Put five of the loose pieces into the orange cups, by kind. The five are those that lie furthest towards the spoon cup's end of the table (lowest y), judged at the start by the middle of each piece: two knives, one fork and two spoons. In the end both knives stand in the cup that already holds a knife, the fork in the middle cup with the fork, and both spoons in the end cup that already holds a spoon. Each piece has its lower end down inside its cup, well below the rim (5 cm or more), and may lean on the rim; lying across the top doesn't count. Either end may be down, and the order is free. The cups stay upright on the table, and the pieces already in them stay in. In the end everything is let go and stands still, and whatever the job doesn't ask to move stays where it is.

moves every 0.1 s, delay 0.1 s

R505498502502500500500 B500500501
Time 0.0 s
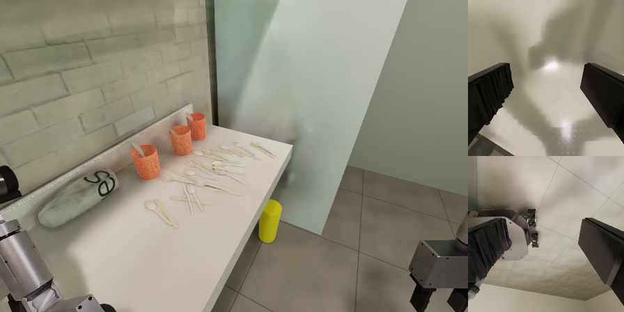C535 R612637302502598480600498498072e639612274 L388634287497596473505527596072e430613283 E500534

R510495504504500500500
R521490509507500500500
R530485514510500500500e536479488
R540480518514501499500e545472480
R549477520516501499500
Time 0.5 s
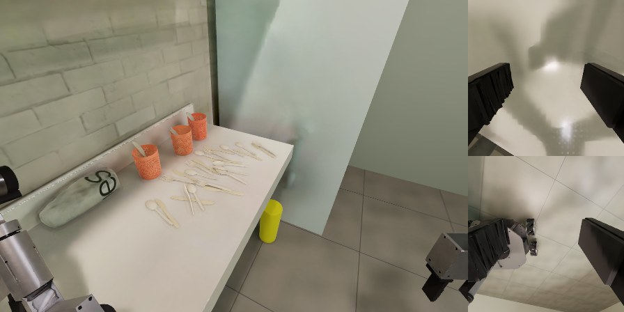C535 R623632308501600493600499498072e648606270 L388634287497596473505527596072e430613283 E500534

R552476520516501499500
R551476521516501499500
R550477520516501499500
R550477520516501500500
R542480516514501500500
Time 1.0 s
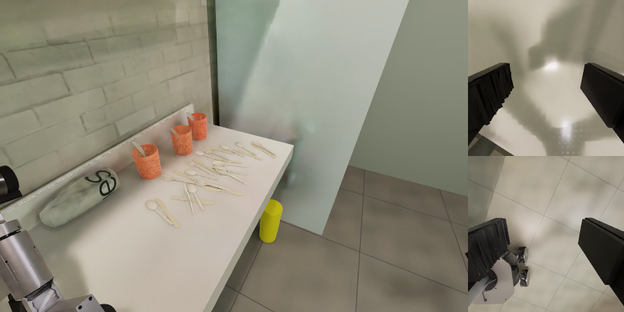C535 R650619321502597526600499497072e663597255 L388634287497596473505527596072e430613283 E500535

R533484513511501500500
R522489510507501500500
R513493505505501500500
R505496502
hold
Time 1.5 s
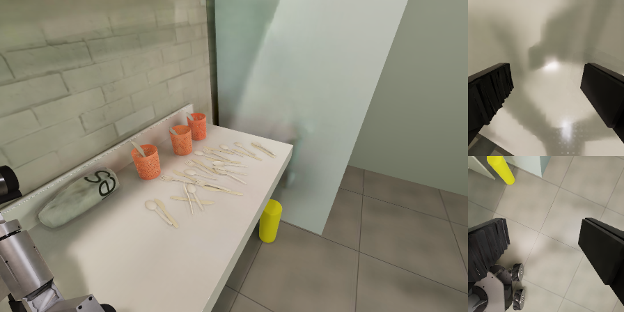C535 R664613326502591541600500495072e664597250 L388634287497596473505527596072e430613283 E500535

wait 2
B503499506
B507497512
B510496516
B513495519
B513495520
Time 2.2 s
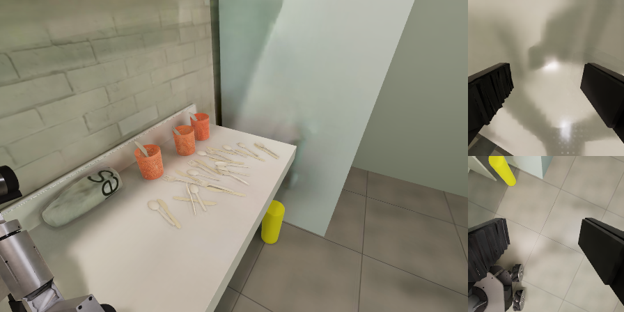C535 R663616326502591541600500495072e663601249 L387638287497596473505527596072e429617283 E500535

B513495520
B513495520
B513495520
B514494520
B514494520
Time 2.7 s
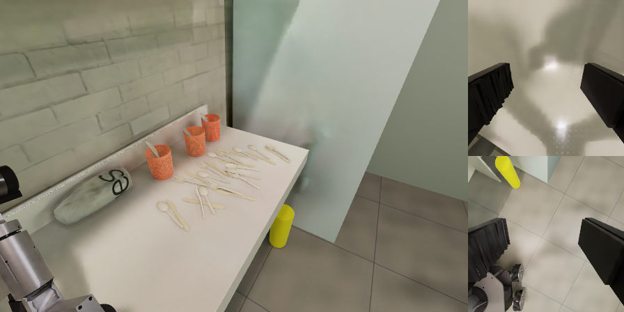C535 R659612329502591541600500495072e659597252 L383634289497596473505527596072e425613286 E500535

B514494520
B513495520
B513495520
B513495520
B513494520
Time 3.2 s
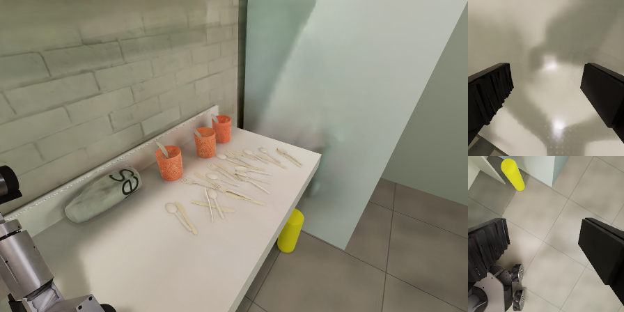C535 R665614329502591541600500494072e665598252 L388635291497596473506527596072e430615287 E500535

B513494520
B513494520
B513495520
B513495520
B514495521
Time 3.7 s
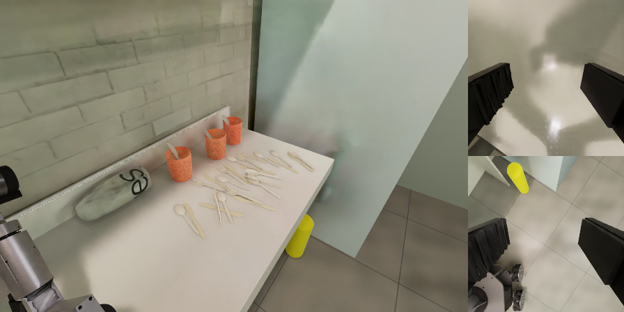C535 R664615328502591541600500495072e664600251 L388637287498596473505527596072e429616283 E500535

B514495520
B514494521
B513494520
B513494520
B513494520
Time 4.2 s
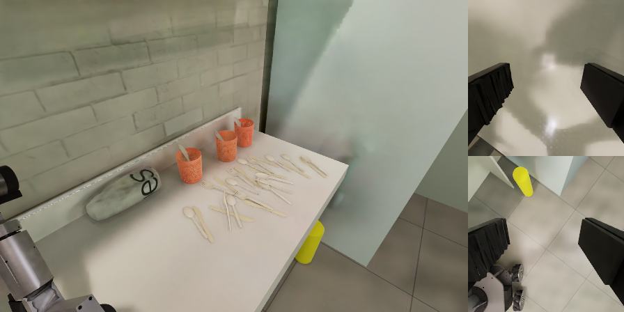C534 R661613330502591541600500496072e662598253 L386635288498596473504527596072e427614285 E500535

B513495520
B513495520
B513495520
B513494520
B513494520
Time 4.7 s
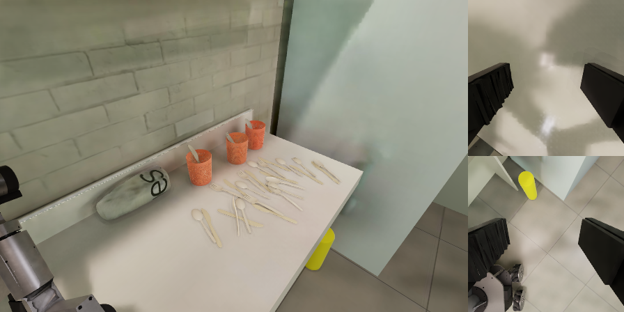C535 R662613328502591541600500495072e662597251 L386634289497596473505527596072e428614285 E500535

B513494521
B513494520
B513495520
B513495520
B513495520
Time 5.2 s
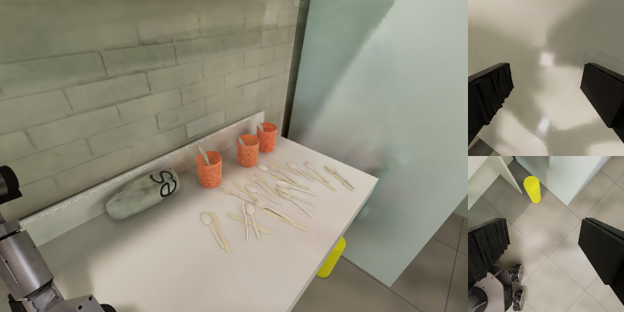C535 R665616330502591541600500495072e664601253 L388638292497596473505527596072e430617288 E500535

B513494520
B513494520
B513494520
B513494520
B513495520
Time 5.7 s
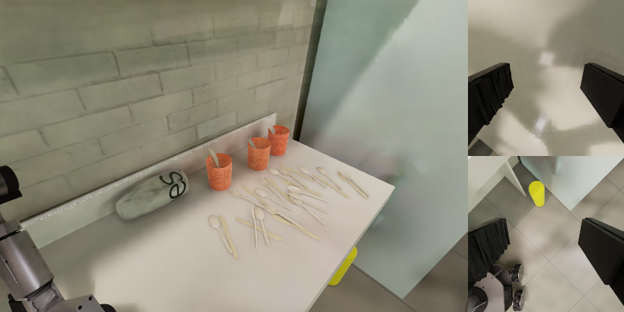C535 R662614328502591541600500495072e663598251 L386635287498596473505527596072e428615283 E500535

B513495521
B513495521
B513495521
B513495520
B514495520
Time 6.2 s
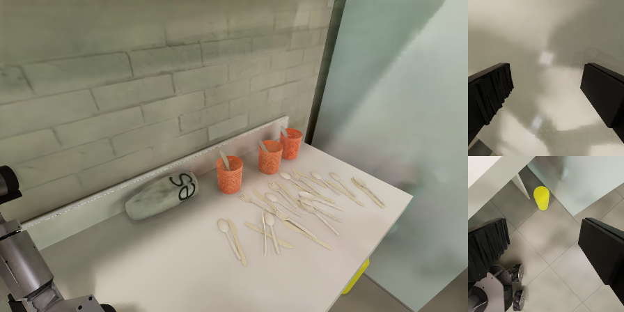C535 R663614329502591541600500495072e664599252 L387636288498596473505527596072e429615284 E500535

B514495520
B514495520
B514495520
B513496520
B513496520
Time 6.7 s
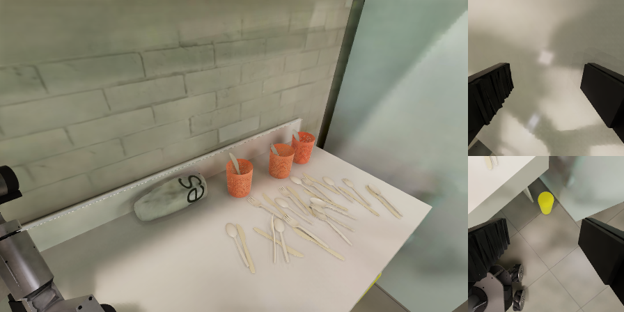C535 R664610329502591541600500494072e663594253 L387631291497596473506527596072e429611287 E500535

B513496520
B514496520
B514496520
B514496520
B514496520
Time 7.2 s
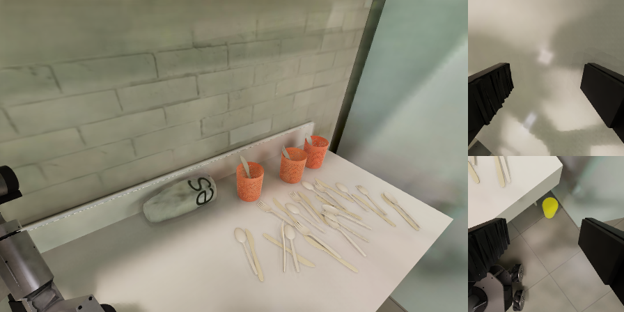C534 R663613330502591541600500495072e664597253 L387634289498596473505527596072e429613286 E500535

B514496520
B514495520
B513495520
B513495521
B513496521
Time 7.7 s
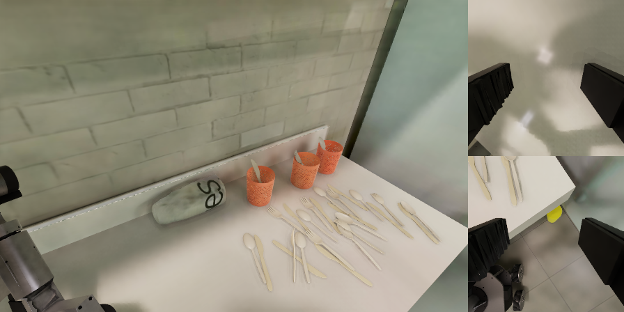C535 R663612328502591541600500495072e663597251 L387634289497596473505527596072e429613285 E500535

B514496520
B514496520
B514496520
B514496520
B514496520
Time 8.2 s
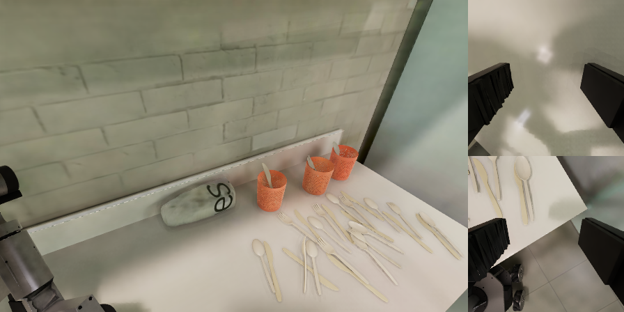C534 R662610327502591541600500495072e662594250 L386631287497596473505527596072e428610283 E500535

B514495520
B513495520
B513495520
B513496520
B514496520
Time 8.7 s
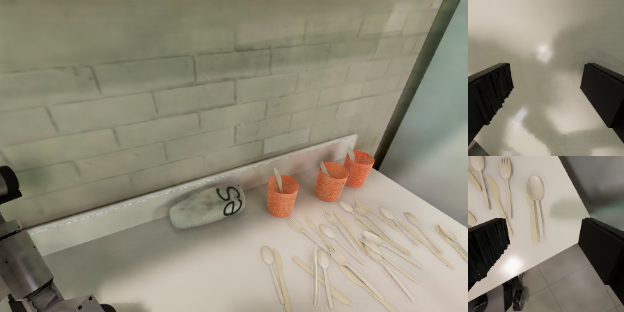C535 R662614329502591541600500495072e662599252 L386636288497596473505527596072e427615285 E500535

B514496520
B514495521
B514495520
B514495520
B514496520
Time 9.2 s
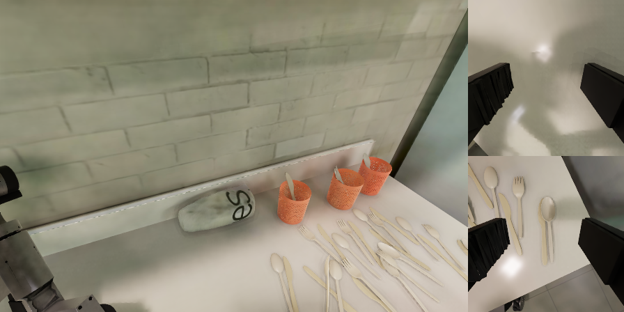C535 R665611329502591541600500495072e665595252 L389632288498596473505527596072e431612284 E500535

B514496520
B513496520
B513495520
B510496515
B507498509
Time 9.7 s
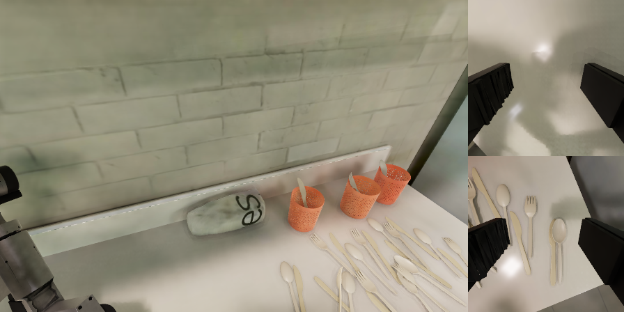C534 R663614326502591541600500494072e663599249 L387636288497596473506527596072e429615284 E500535

hold
hold
hold
hold
hold
E250508
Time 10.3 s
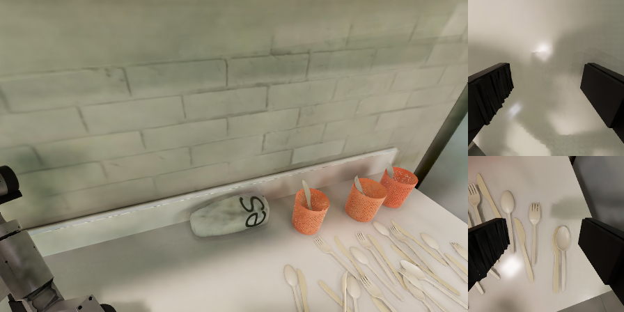C534 R663614326502591541600500494072e663599249 L387636288497596473506527596072e429615284 E495535

E250508
E298503
E367500
E439500
E487500
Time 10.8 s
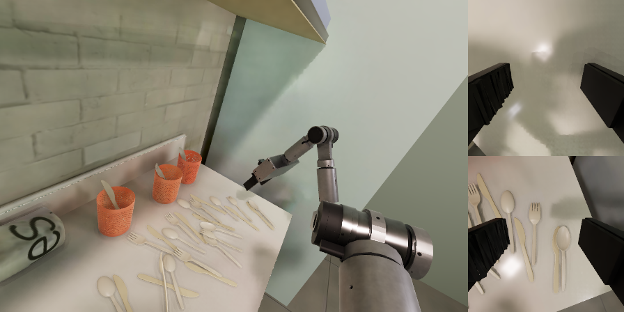C528 R553614419472591530574500567072e608599365 L386636196517596479436527572072e418615223 E453536

hold
hold
R498504501498500498467
R496508501497500497467
R492516502494500494491
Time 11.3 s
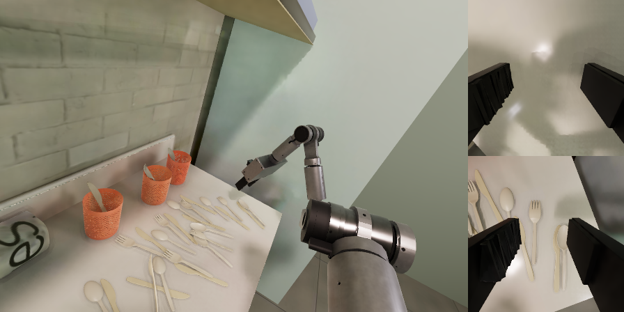C527 R545616421473592527571500570045e601598371 L388636191518596480433527569072e419615219 E450536

R488524503491500492500
R484531505489500489500
R481537505487501487500
R482531505489501489500
R484524504491500491500
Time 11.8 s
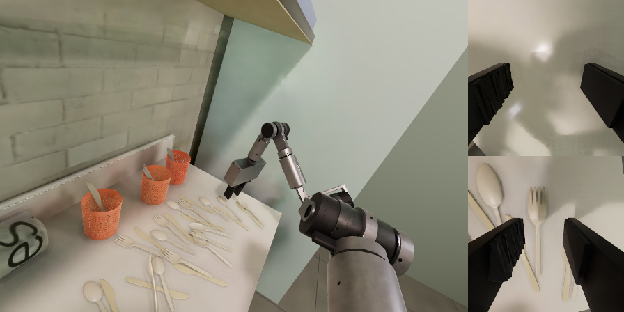C527 R538631423490599510572501570040e593593379 L388636191518596480432527569072e419615219 E450536

R488516503494500494500
R492509502496500497500
R496504501
hold
hold
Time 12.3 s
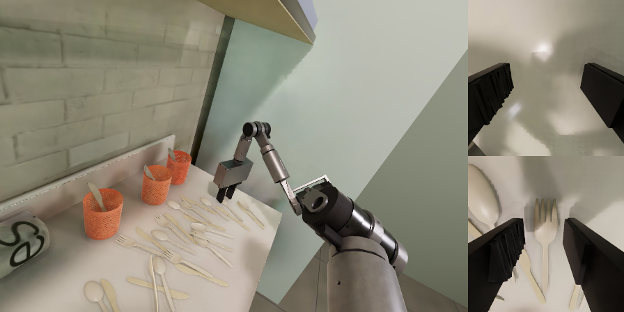C527 R533639424500600499572500569040e582593383 L388636191518596480432527569072e419615219 E450536

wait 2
R502505500
R503510499
R503511499
R501510499
R500505499501500500495
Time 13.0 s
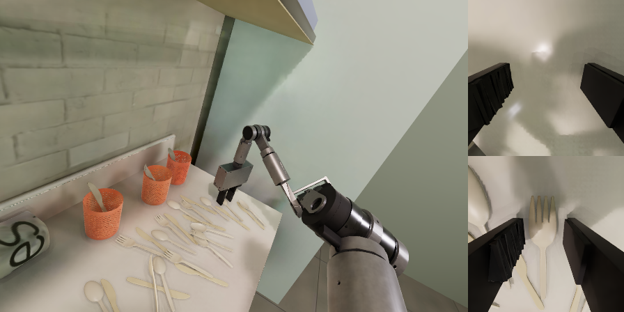C527 R534642424500600499572500569040e583594382 L388636191518596480432527569072e419615219 E450536

R501501500501500500495
R501501500500500500495
R500500500500500500495
R500500500500500500495
R500500500500500500495
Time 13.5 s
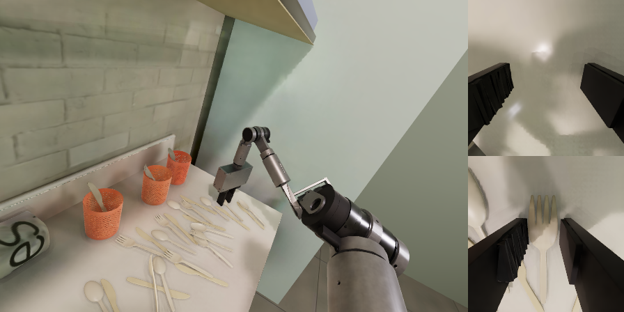C527 R534643424500600500572500570032e584594382 L388636191518596480432527569072e419615219 E450536

R500500500500500500495
R500500500500500500495
R501500500500500500495
R500500500500500500495
R500500500500500500495
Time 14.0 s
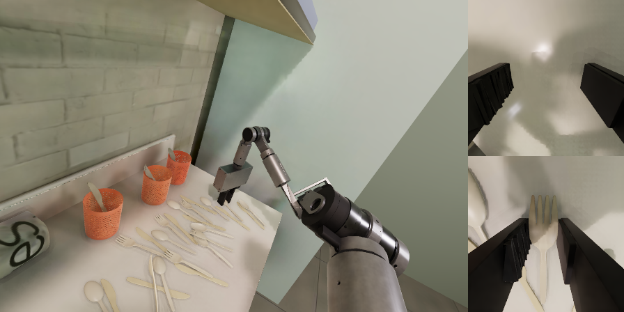C527 R534643424500600500572500570027e584594382 L388636191518596480432527569072e419615219 E450536

R500493500500500500508
R500486500
R500484501
R500484501
R500491500
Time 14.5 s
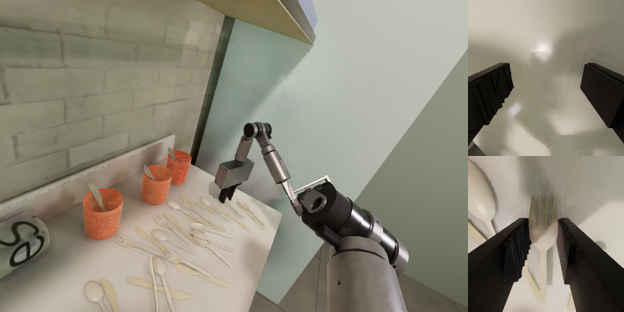C527 R534638424500600500572500570027e583593383 L388636191518596480432527569072e419615219 E450536

R499498500
hold
hold
R497497499501500502500
R493493499502499503500
R485486496506498507500
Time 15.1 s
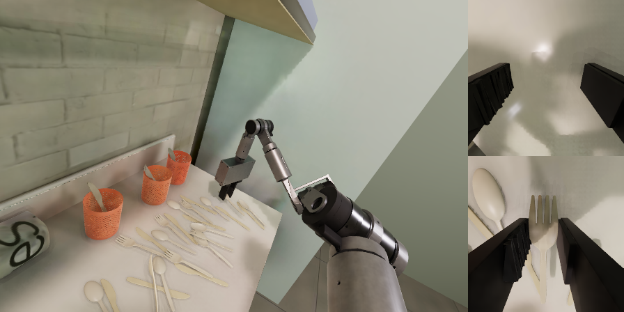C527 R533635424498600501572500570027e583592383 L388636191518596480432527569072e419615219 E450536

R477480494509498511500
R472476492511496514500
R466471491513495517500
R465469490513496517500
R465468489513496517500
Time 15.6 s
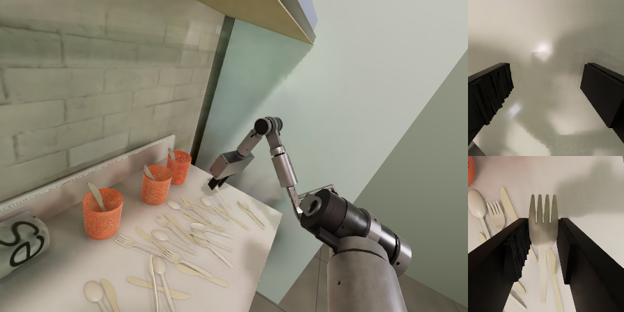C527 R517622420472594520566503575027e586596380 L388636191518596480432527569072e419615219 E450536

R464468489514495517500
R464468489514495517500
R464468489513495517500
R464468489513496517500
R465468489513496517500
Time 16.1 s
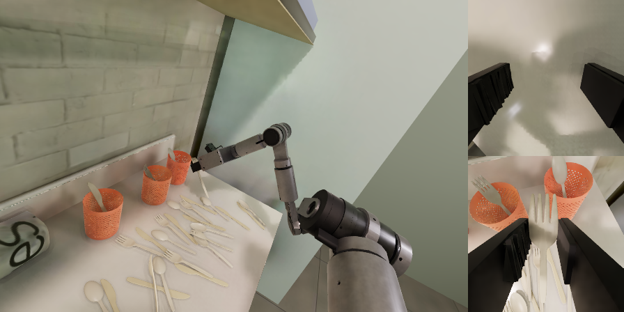C527 R497604415441571539558504581027e583605373 L388636191518596480432527569072e419615219 E450536

R465468489513495517500
R461470489513495518500
R458472489513495518500
R458482489510496514500
R460490491506496510500
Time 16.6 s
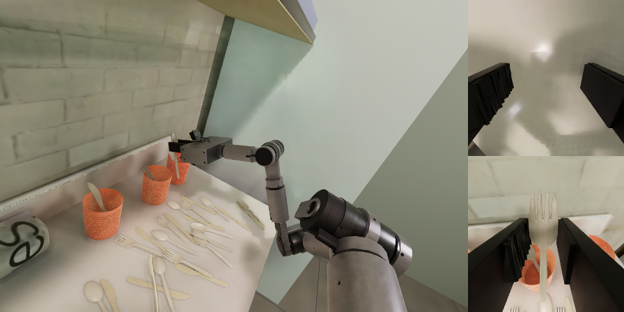C527 R475587409419536547550500586027e577616363 L388636191518596480432527569072e419615219 E450536

R471495494504497506500e490506494
R483499497502499504500
R493500498
R498500499
hold
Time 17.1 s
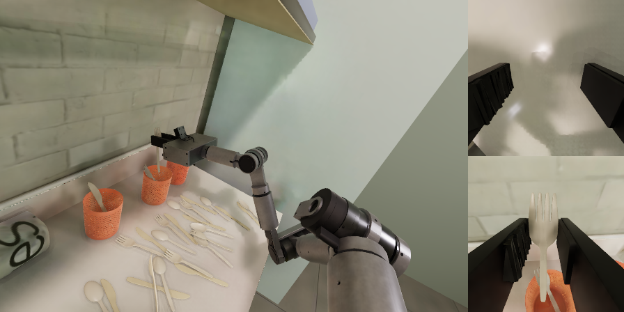C527 R464584407415526546547500588027e573620359 L388636191518596480432527569072e419615219 E450536

hold
hold
R501506500
R501512500
R502525499
R503536499
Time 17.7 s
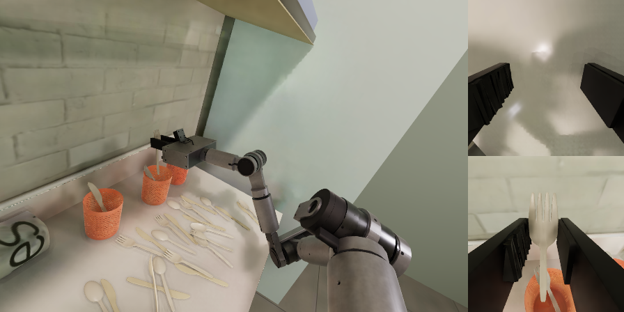C527 R464587407415525546547500588027e574621357 L388636191518596480432527569072e419615219 E450536

R504543498
R504545498
R504537499
R503527499
R502518499
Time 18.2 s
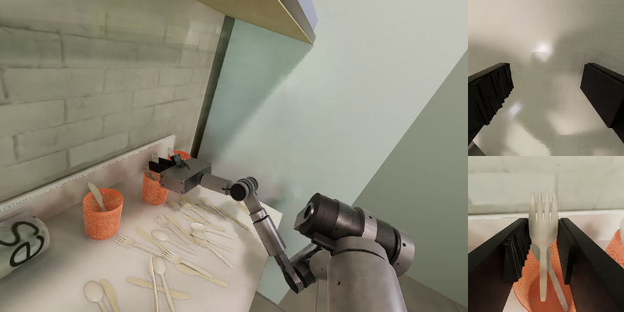C527 R466608407415525546547499588027e585625345 L388636191518596480432527569072e419615219 E450536

R501515499
R500508499
hold
hold
hold
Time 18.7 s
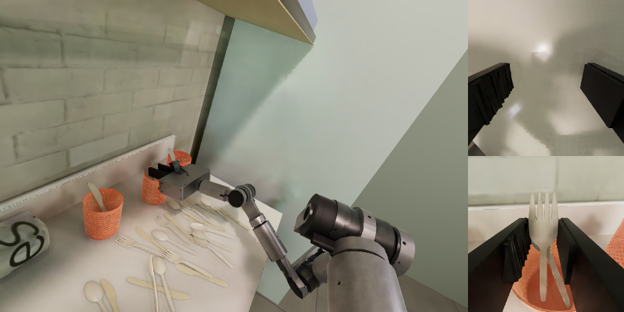C527 R466613407415526546547500588027e587625342 L388636191518596480432527569072e419615219 E450536

R500499500500499499514
R500499500500499499508
hold
hold
hold
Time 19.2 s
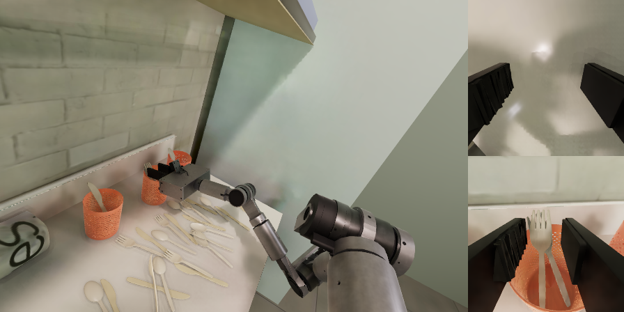C527 R466613406415526545547500588035e588625343 L388636191518596480432527569072e419615219 E450536

hold
R504497499
R508493498
R517485495
R524479493
R537480497498502498500
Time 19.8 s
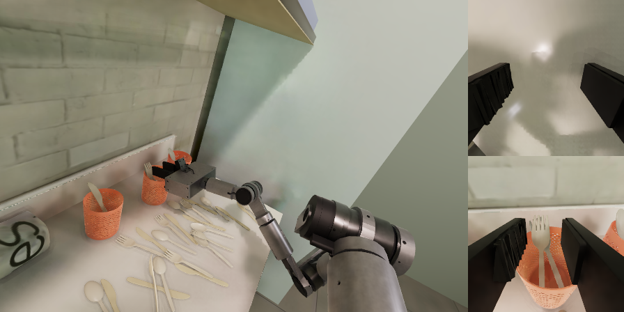C527 R471608405415526545546500589035e592623343 L388636191518596480432527569072e419615219 E450536

R548482501496503495500
R550499513494504490495
R549516523491505486495
R549521524490506485493
R549521523490506486495
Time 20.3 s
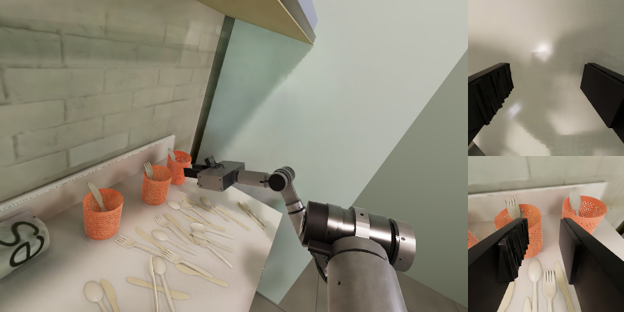C527 R497607410424546546553502585030e606613349 L388636191518596480432527569072e419615219 E450536

R550522518490506486493
R552522515490506486495
R553522510491506486500
R553522505491506487500
R554522501491505488500
